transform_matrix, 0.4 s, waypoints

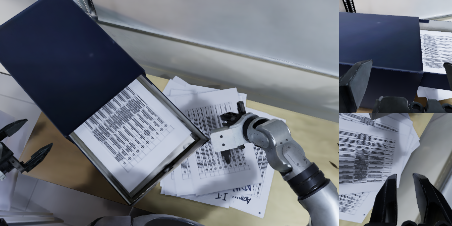R 310 -67 246, 33 45 -83, 71 47 53, 18. L 165 352 315, 84 -47 -26, -49 -87 1, 81. Camera 73 23 957, 30 7 -95, 21 -98 0
right matrix: -0.628 0.705 0.329 0.310 0.761 0.468 0.450 -0.067 0.164 0.533 -0.830 0.246; gripper: 0.018
left matrix: 0.235 -0.489 0.840 0.165 -0.120 -0.872 -0.474 0.352 0.965 0.011 -0.263 0.315; gripper: 0.081

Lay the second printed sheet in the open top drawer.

right matrix: -0.470 0.858 0.207 0.271 0.869 0.408 0.280 -0.160 0.156 0.312 -0.937 0.121
left matrix: 0.246 -0.488 0.837 0.166 -0.123 -0.873 -0.473 0.352 0.961 0.013 -0.275 0.315
